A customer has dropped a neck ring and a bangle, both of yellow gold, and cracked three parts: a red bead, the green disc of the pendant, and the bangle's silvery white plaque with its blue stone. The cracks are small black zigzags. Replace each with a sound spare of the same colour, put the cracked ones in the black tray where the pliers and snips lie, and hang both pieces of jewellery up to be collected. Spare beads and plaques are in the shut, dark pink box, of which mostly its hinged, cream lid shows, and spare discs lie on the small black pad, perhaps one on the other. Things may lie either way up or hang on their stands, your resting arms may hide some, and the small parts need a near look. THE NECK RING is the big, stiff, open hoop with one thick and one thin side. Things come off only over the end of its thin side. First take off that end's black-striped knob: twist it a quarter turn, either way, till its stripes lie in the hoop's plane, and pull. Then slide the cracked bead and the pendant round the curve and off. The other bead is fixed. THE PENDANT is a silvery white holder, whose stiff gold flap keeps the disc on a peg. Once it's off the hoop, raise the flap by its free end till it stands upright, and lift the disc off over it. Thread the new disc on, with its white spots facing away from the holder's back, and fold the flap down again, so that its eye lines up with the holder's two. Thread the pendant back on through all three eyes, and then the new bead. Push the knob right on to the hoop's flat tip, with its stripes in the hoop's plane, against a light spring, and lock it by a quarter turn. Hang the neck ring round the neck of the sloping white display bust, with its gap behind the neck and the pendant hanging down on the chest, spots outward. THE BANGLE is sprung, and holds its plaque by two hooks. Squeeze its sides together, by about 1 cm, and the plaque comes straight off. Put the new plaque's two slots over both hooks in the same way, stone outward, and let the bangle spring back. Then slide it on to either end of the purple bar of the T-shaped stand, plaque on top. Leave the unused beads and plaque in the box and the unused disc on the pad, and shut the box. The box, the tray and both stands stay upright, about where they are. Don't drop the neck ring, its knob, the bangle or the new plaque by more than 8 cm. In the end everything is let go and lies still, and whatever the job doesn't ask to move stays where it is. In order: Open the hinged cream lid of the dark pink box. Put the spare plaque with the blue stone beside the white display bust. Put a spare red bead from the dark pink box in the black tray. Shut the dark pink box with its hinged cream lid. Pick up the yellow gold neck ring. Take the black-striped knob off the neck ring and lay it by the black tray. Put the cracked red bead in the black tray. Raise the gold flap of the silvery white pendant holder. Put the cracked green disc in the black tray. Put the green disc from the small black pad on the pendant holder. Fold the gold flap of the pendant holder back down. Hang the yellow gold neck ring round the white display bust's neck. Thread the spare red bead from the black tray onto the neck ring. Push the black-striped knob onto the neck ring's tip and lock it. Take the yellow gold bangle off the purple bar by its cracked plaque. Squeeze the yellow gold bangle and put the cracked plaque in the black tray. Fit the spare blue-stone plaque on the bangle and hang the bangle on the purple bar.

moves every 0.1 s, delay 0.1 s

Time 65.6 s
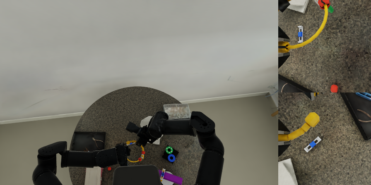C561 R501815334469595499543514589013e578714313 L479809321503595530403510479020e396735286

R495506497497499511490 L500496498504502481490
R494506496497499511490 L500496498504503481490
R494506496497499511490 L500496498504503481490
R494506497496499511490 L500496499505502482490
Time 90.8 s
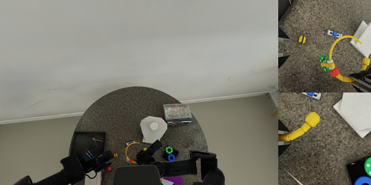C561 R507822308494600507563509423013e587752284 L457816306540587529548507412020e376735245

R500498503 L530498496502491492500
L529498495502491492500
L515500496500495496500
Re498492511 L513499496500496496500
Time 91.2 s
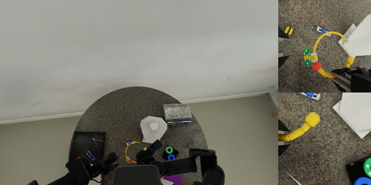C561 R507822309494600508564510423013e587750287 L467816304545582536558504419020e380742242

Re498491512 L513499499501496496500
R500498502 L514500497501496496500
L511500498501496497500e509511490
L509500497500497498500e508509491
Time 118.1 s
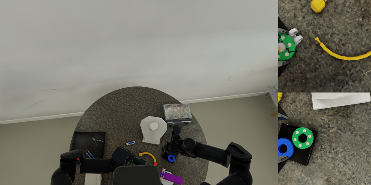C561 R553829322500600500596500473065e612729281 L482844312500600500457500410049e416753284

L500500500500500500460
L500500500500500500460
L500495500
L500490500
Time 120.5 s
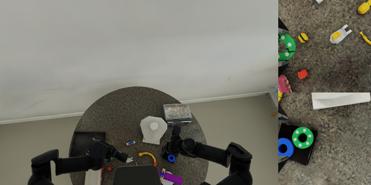C561 R553829322500600500596500472065e612729281 L455828317501600500460501408049e391738278

L462502507500497501490
L464502507
L464503508500498501490
L462503508500498501490
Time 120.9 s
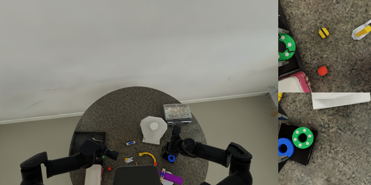C561 R553829322500600500596500472065e612729281 L442829319501600500462500408049e385734273

L463502508500497501490
L463501508
L463501509501498500490
L462502509
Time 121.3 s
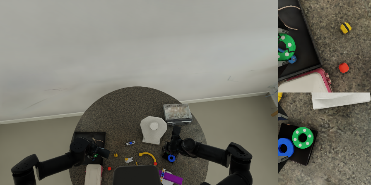C561 R553829322500600500596500472065e612729281 L428830321501600499464500407049e380729269

L462502508501497501490
L462502508e493495489
L460502509500498501490
L460505507500497501490
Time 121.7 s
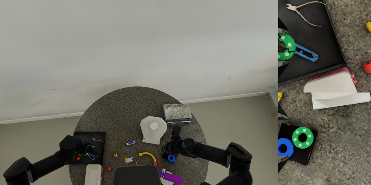C561 R553829322500600500596500472065e612729281 L414831324501600500466501406049e377726265

L463507506500497501490
L468508505
L480505504
L488508503
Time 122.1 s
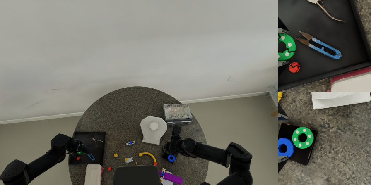C561 R553829322500600500596500472065e612729281 L402834326500600500468500405049e376726264

L493512502
L493514500
L495511499
L497509499
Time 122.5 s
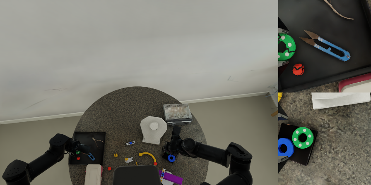C561 R553829322500600500596500472065e612729281 L399838328500600500469500405049e377727265

L499509499
L499509498
L499508499
L499508499
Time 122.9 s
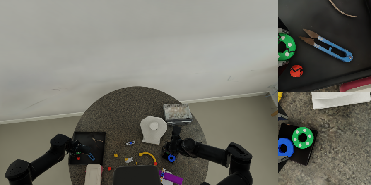C561 R553829322500600500596500472065e612729281 L398841328500600500469500405049e378729266

L499508499
L499506498
L499503499
hold
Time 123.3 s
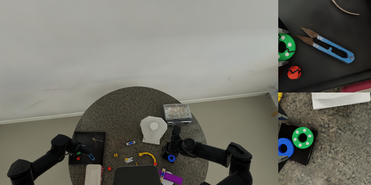C561 R553829322500600500596500472065e612729281 L398843328500600500469500405049e379730267

L499500499500500500514
L499500499500500500512
L499500499500500500510
hold
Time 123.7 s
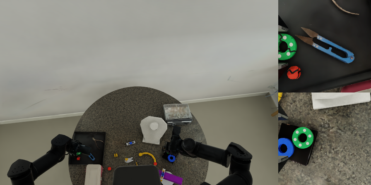C561 R553829322500600500596500472065e612729281 L398843328500600500469500405058e379730267

hold
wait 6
R502511509 L502485499500499499500
R504523517 L504470499
R504520514 L502473502
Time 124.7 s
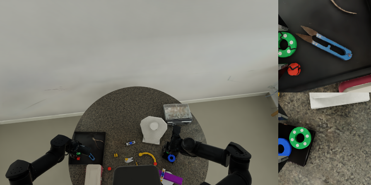C561 R554832324500600500596500472065e611730282 L399840326501600499469500405059e378728265

R501516508 L510475501502497495500
R500517505 L516472496501495492500
R500514502 L511477498501496494500
R500509500 L518484496501495491493
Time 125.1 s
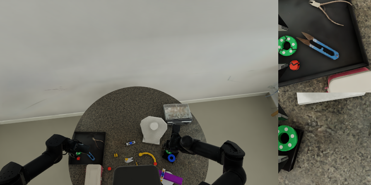C561 R555838328500600501596500472065e607733285 L403830325508600501474503404059e374723261

R499507500 L527486493500493487493
R500505499500499501460 L518491494500496491495
R500502499500499501460 L505497498
R501501499499500500460
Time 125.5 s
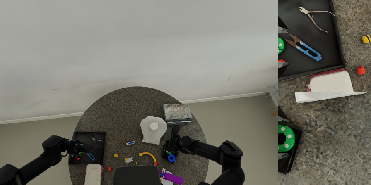C561 R554840328500600501596500473052e606734285 L410826323520598502480506402053e372720259

R501500500499500500460
R501500500500500500460
R500500500500500500460
R498486499 L513499497500496494493
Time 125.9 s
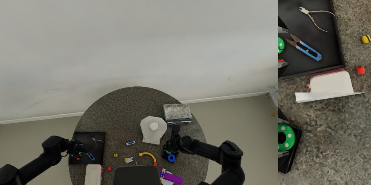C561 R555840328500600500596500473049e607733285 L410825323520598502481506402053e372720258

R496471498 L525498492499493488493
R496472503 L519499492499495491495
R489473503502502500490 L517500493499496491490
R483470498501503500490e505499494 L522500492499494489491
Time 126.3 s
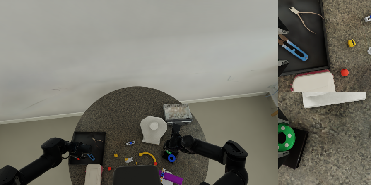C561 R554832326501600499596499472049e609731284 L418825321533594503489507401046e372720257

R479471497e504500495 L519501492499494490494
R475481494500504501490 L519501491499495490491
R469488491500505501490 L520500492499495489492
R462490489500504502490 L520501491499495490494
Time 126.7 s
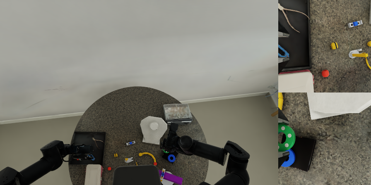C561 R546823325501600500594499467049e609731283 L427824318547588506498507400036e372721256

R462493489500504501490 L519501492499495490491
R461497488500504501490 L521501491499495490492
R460499488500504501490 L521502492499495490494
R473499491 L514502493499497493500
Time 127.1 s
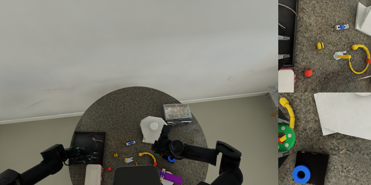C561 R532822321501600500592499460049e604736285 L435824315559580509507506400026e372722255

R473499490500502501490 L513502493499497493500e502508494
R469499490500504500490 L518501493499495491500
R460499486499504501490 L522501491499494489500
R472500490 L514502492499497494500
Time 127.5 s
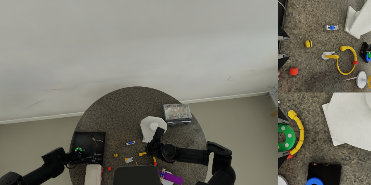C561 R521821318501600500589499455049e597742287 L442824313568572513514504401025e373725253

R473500490500502501490e482504511 L513502493499497494500
R469500490500505500490e477505513 L518501494499496491500
R461497489500504501490 L521502491498495490500
R473498493 L513503492499497494500
